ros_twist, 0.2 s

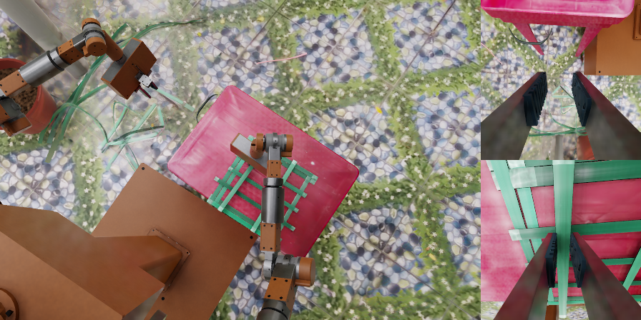R 465 -124 36, 0 0 -100, -6 -100 0, 14. L 478 288 114, 1 -34 -94, -100 0 -1, 27. Camera 241 -193 1164, 18 10 -98, 53 -85 2

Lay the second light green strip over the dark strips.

right_twist: {linear: {x: 0.034, y: -0.112, z: 0.007}, angular: {x: 0.02, y: 0.01, z: 0.27}}
right_gripper: {position: 0.000}
left_twist: {linear: {x: 0.000, y: 0.000, z: 0.000}, angular: {x: 0.00, y: 0.00, z: 0.00}}
left_gripper: {position: 0.027}
